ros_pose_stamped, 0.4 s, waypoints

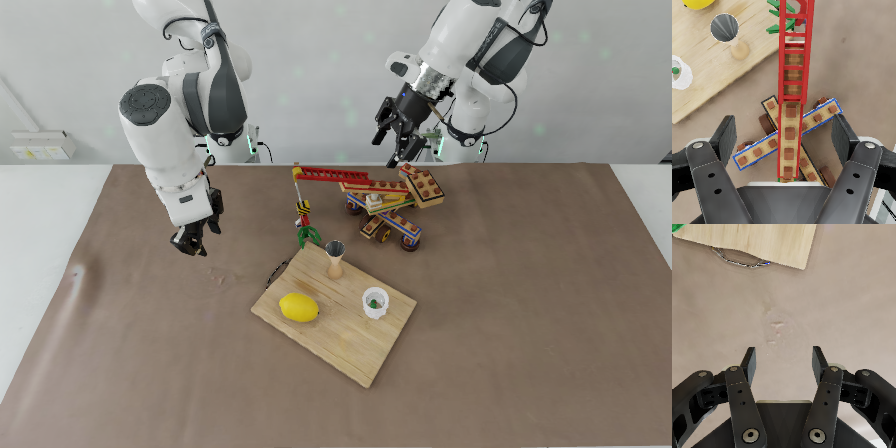R 590 -306 219, 0 0 -100, 94 -35 0, 56. L 415 64 295, 14 -39 -91, -94 -34 0, 74. Camera 1043 -50 897, -59 1 -81, 1 100 1
right_pose: {position: {x: 0.5903, y: -0.3062, z: 0.2192}, orientation: {x: -0.820, y: -0.572, z: 0.000, w: 0.001}}
right_gripper: {position: 0.0555}
left_pose: {position: {x: 0.4151, y: 0.0643, z: 0.2953}, orientation: {x: 0.800, y: -0.561, z: 0.172, w: 0.123}}
left_gripper: {position: 0.0742}

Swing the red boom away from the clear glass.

right_gripper: {position: 0.0560}
left_pose: {position: {x: 0.4034, y: 0.1326, z: 0.3263}, orientation: {x: 0.799, y: -0.566, z: 0.166, w: 0.118}}
left_gripper: {position: 0.0743}
